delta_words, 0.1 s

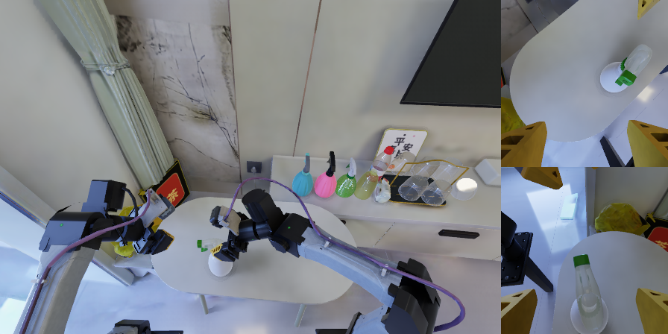R -101 613 293, -86 50 8, 10 2 99, 76. L -247 581 298, 44 81 39, 67 -1 -74, 61. Camera 867, -1 74 67, 100 1 0

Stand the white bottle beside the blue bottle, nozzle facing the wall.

R left 9 down 38 near 5 tipnear 1 ccw 3 tipright 1 open 1 L left 7 down 3 near 1 tipnear 1 ccw 2 tipleft 1 open 1
